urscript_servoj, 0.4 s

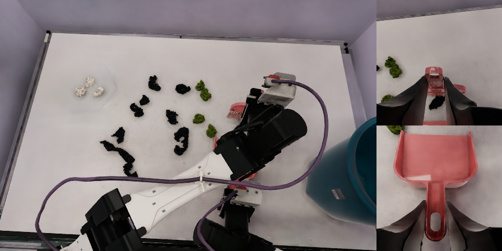R joints 69 80 29 -14 60 62, 212 -128 57, 89 -12 -45, -14 -99 -1, 25. L joints -59 135 122 -11 -45 -19, 431 -170 196, 94 -16 -29, -17 -99 2, 21. Camera 147 2 763, 34 1 -94, 4 -100 1
servoj([1.1971, 1.4046, 0.5129, -0.2378, 1.0463, 1.0802]) # right
rq_move(178) # right
servoj([-1.0319, 2.3609, 2.1326, -0.1954, -0.7905, -0.3392]) # left
rq_move(191) # left

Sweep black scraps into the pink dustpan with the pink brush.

servoj([1.2007, 1.4068, 0.5026, -0.2448, 1.0419, 1.0863]) # right
rq_move(255) # right
servoj([-1.0906, 2.3060, 2.1204, -0.5135, -0.7957, -0.5434]) # left
rq_move(255) # left
